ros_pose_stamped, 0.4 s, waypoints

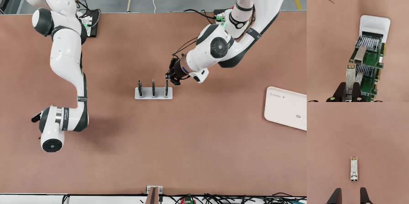R 599 -546 71, -55 -45 -70, -64 77 0, 28. L 437 81 223, -17 -41 -90, 97 8 -22, 13. Camera 862 25 1042, -33 -2 -94, 0 100 -2
right_pose: {position: {x: 0.5992, y: -0.5457, z: 0.0711}, orientation: {x: 0.315, y: -0.868, z: 0.129, w: 0.362}}
right_gripper: {position: 0.0279}
left_pose: {position: {x: 0.4372, y: 0.0813, z: 0.2228}, orientation: {x: 0.643, y: 0.731, z: -0.216, w: 0.075}}
left_gripper: {position: 0.0126}

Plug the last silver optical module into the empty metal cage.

right_pose: {position: {x: 0.5991, y: -0.5456, z: 0.0710}, orientation: {x: 0.314, y: -0.868, z: 0.129, w: 0.362}}
right_gripper: {position: 0.0284}
left_pose: {position: {x: 0.4383, y: 0.0778, z: 0.2096}, orientation: {x: 0.643, y: 0.731, z: -0.214, w: 0.081}}
left_gripper: {position: 0.0000}
